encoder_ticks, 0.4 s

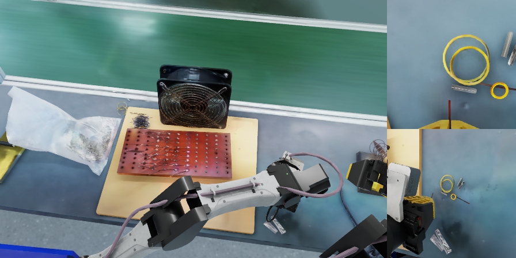R joints -49 99 96 -90 -40 -42, 279 -385 226, 47 46 -76, 0 -86 -52, 94. L joints -62 142 123 -56 -22 -41, 312 -216 44, 45 -4 -89, -28 -96 -9, 0. Camera -116 -44 968, 54 7 -84, 13 -99 0
1489,3179,3141,1028,1588,1572,94,1344,3660,3450,1410,1803,1578,0

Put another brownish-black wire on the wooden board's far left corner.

1489,3179,3141,1028,1588,1572,94,1337,3599,3461,1423,1778,1573,0
